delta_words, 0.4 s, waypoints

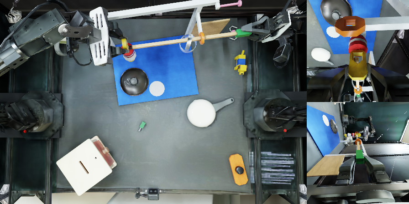R 277 644 269, -99 -1 -15, 0 -100 1, 20. L -93 619 214, 47 88 7, -11 -2 99, 32. Camera 870, -1 100 6, 100 1 0

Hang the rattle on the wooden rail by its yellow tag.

R right 0 tipright 1 close 12 L right 22 down 14 tipnear 2 ccw 1 tipleft 1 close 11
